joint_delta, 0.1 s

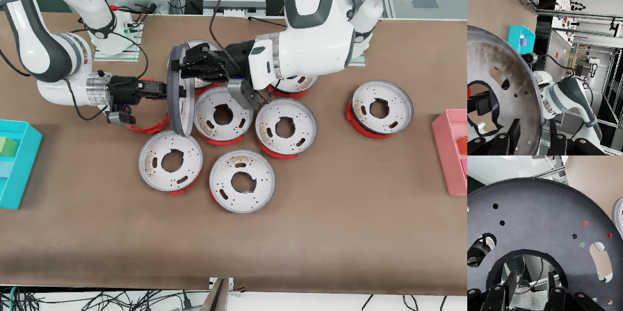R joints 10 2 7 -130 102 104 -24, 483 -118 413, 1 100 0, -35 0 -94, 40. L joints -23 16 -19 -90 -74 130 -6, 497 -94 528, -7 -95 -31, 16 -32 93, 38. Camera 881 24 1056, -33 0 -95, -1 100 0

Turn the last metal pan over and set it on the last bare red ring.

R500500500500500500500540 L499522497529514500485462
